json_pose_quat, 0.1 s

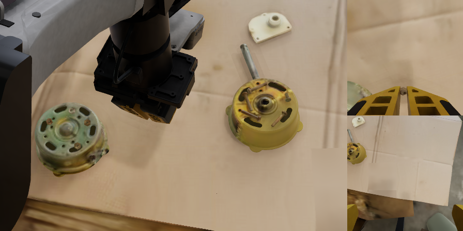R 278 -273 309, 46 1 -89, 0 -100 -1, 94. L 396 67 45, -1 0 -100, -34 -94 0, 5. Camera -5 -12 705, 51 7 -86, 4 -100 -6
{"right": {"position": [0.278, -0.273, 0.309], "rotation": [0.006, -0.972, -0.001, -0.236], "gripper": 0.094}, "left": {"position": [0.396, 0.067, 0.045], "rotation": [0.002, -0.985, 0.170, 0.005], "gripper": 0.005}}

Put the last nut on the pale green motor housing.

{"right": {"position": [0.278, -0.273, 0.310]}, "left": {"position": [0.386, 0.113, 0.088], "rotation": [-0.001, -0.985, 0.170, -0.010], "gripper": 0.000}}
